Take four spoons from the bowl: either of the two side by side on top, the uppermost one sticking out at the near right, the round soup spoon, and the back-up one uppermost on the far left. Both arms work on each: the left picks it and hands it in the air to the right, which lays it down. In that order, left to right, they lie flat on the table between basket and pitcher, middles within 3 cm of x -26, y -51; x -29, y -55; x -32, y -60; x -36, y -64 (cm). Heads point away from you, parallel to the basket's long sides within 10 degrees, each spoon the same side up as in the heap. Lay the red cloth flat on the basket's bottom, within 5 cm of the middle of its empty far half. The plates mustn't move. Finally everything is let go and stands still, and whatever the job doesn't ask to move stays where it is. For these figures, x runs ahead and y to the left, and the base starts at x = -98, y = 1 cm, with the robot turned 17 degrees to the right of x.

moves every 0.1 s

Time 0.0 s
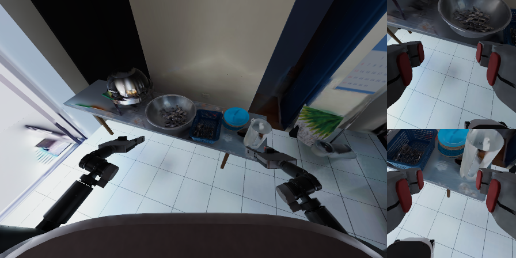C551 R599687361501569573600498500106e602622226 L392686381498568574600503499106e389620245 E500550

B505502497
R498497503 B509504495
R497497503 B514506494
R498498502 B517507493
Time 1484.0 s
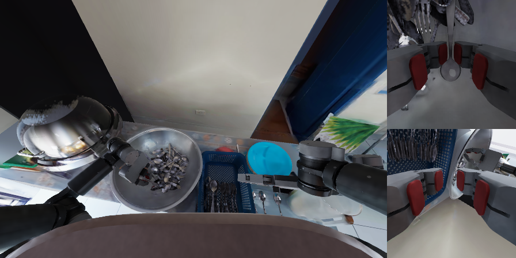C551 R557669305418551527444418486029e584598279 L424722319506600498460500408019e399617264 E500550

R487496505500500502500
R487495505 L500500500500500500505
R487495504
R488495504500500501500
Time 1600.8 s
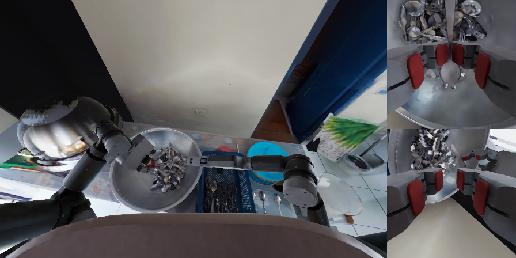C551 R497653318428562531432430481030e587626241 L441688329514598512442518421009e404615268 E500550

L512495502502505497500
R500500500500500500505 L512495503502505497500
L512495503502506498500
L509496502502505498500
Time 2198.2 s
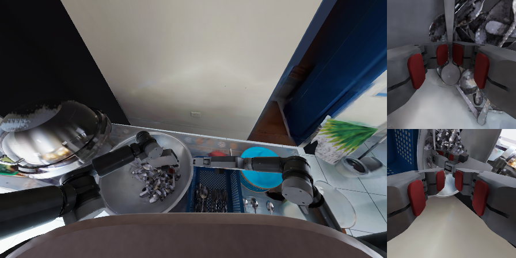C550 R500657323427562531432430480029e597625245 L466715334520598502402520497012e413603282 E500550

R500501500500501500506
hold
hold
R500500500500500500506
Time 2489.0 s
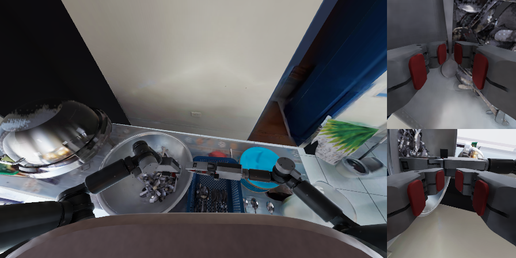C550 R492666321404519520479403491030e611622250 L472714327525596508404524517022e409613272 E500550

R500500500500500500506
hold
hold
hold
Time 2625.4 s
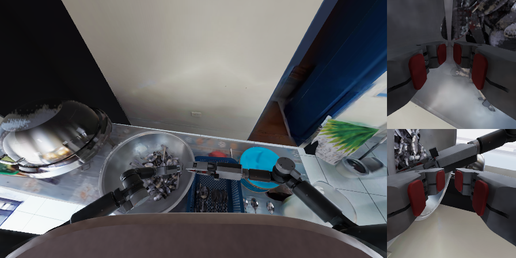C550 R492666321404519520479403491028e610622250 L474715340537583541407537507022e402624247 E500550

hold
hold
hold
hold
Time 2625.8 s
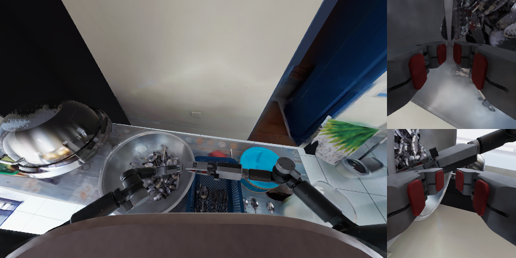C550 R492666321404519520479403491030e610622250 L474715340537583541407537507022e402624247 E500550

R500500500500501500505
hold
hold
R500500500500500500506
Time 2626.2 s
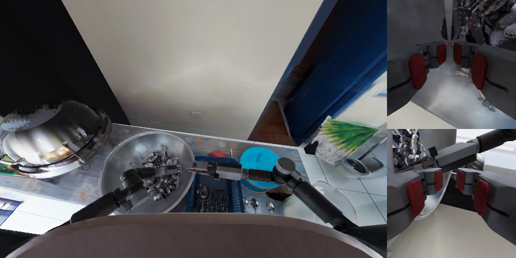C550 R492665322404518520479403491032e610622249 L474715340537583541407537507022e402624247 E500550

hold
hold
R500500500500500500506
hold
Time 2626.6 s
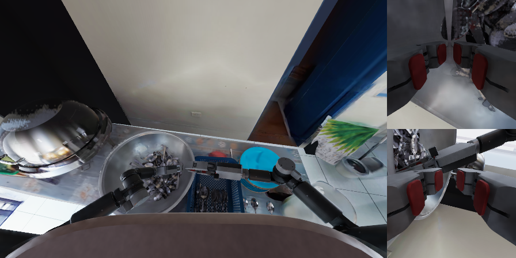C550 R492666322404518520479403491032e610622249 L474715340537583541407537507022e402624247 E500550

hold
hold
hold
hold
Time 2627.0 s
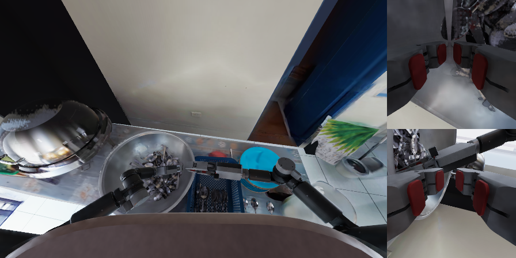C550 R492666322404518520479403491027e610622249 L474715340537583541407537507022e402624247 E500550

hold
R500501500500500500506
hold
hold
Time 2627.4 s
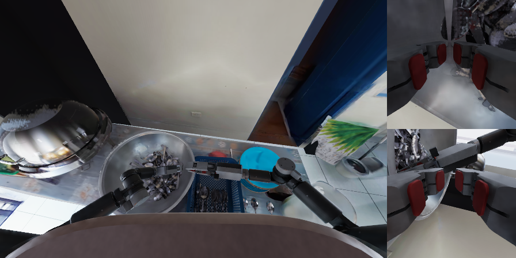C550 R492666321404519520479403491029e610622249 L474715340537583541407537507022e402624247 E500550

R500500500500500500506
hold
hold
R500500500500500500506
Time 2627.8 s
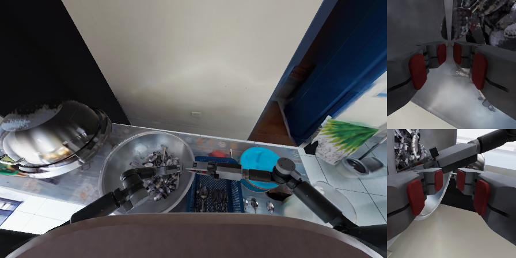C550 R492666321404519520479403491032e610622249 L474715340537583541407537507022e402624247 E500550

hold
hold
R501500500500500500506
hold
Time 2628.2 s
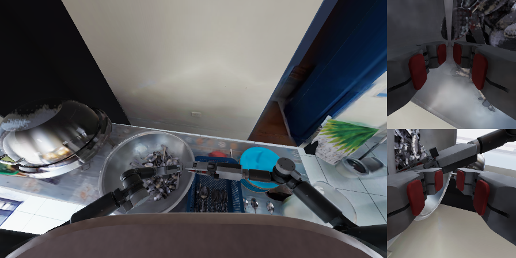C550 R492666321404519520479403491028e610622249 L474715340537583541407537507022e402624247 E500550

hold
R500500500500500500506 L501500499
L501500498
L500500498
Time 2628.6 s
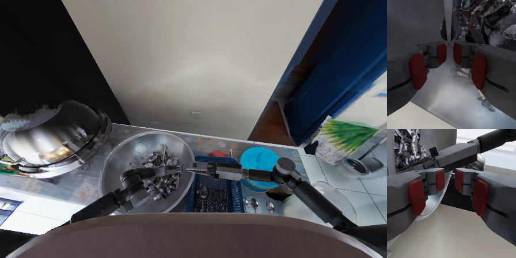C550 R492666321404519520479403491025e610622249 L474715339536583541407537507022e402624247 E500550

hold
hold
hold
hold
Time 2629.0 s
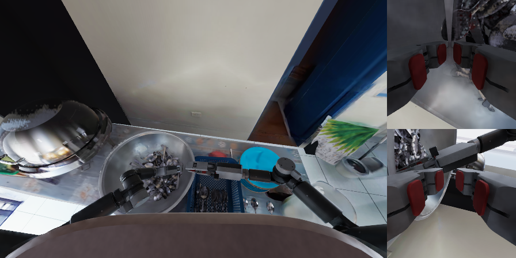C550 R492666321404519520479403491031e610622249 L474715339536583541407537507022e402625246 E500550

hold
hold
hold
R500500500500500500506
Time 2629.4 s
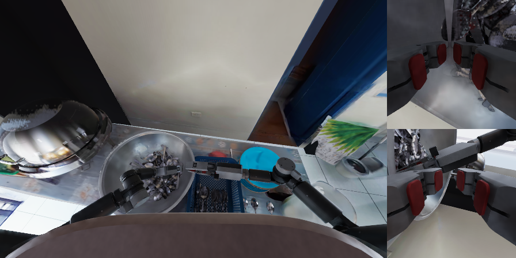C550 R492666321404519520479403491033e610622249 L474715339536583541407537507022e402625246 E500550

hold
hold
R500500500500500500506
hold
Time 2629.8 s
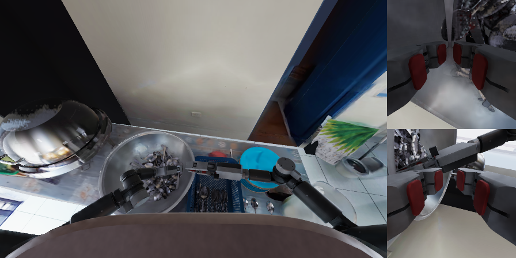C550 R492666321404519520479403491029e610622249 L474715339536583541407537507022e402625246 E500550

hold
hold
L500501500
hold
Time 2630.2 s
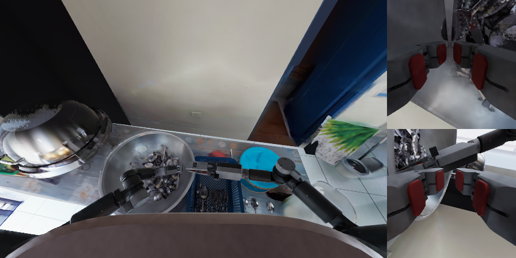C550 R492666321404519520479403491028e610622249 L474715339536583541407537507022e402625246 E500550

hold
R500501500500500500505 L501501500
hold
hold
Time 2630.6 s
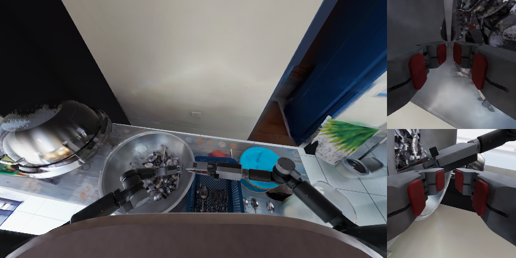C550 R492666321404519520479403491029e610622249 L474715339536583541407537507022e402625246 E500550

R500500500500500500506 L500501501
L501502500
hold
R500500500500500500507
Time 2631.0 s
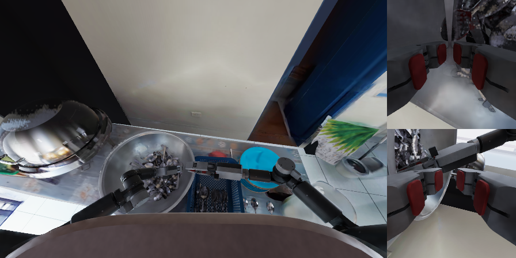C550 R492666321404519520479403491032e610622249 L474715339536583542407537507022e402625246 E500550

hold
L501501500
R500500500500500500505 L501502500
L500500500
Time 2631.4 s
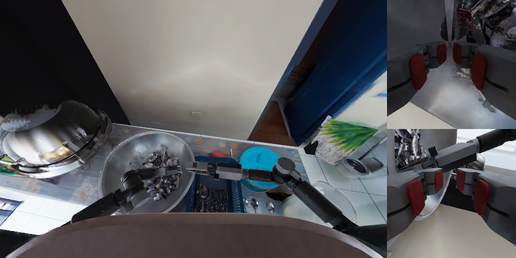C550 R492666321404519520479403491029e610622249 L474715339536583542407537507021e403625246 E500550

L500500500
hold
hold
hold
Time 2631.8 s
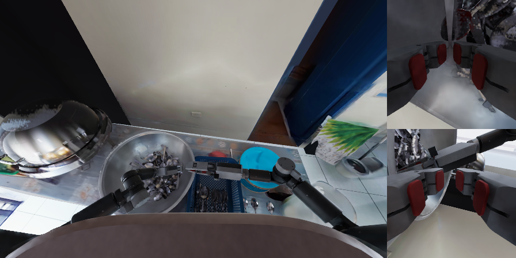C550 R492666321404519520479403491027e610622249 L474715339536583542407537507021e403625246 E500550

hold
R500500500500500500507
hold
hold
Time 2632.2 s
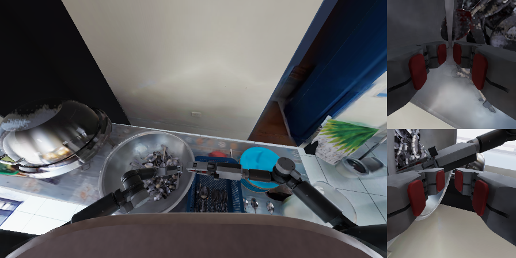C550 R492666321404519520479403491029e610622249 L474715339536583542407537507021e403625246 E500550

R500500500500500500506
hold
hold
R501500500500500500505
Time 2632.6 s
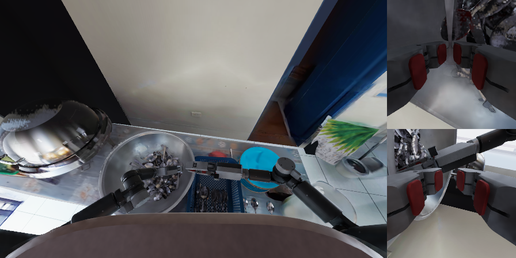C550 R492666321404519520479403491033e610622249 L474715339536583542407537507021e403625246 E500550

hold
hold
hold
R500501500500500500505
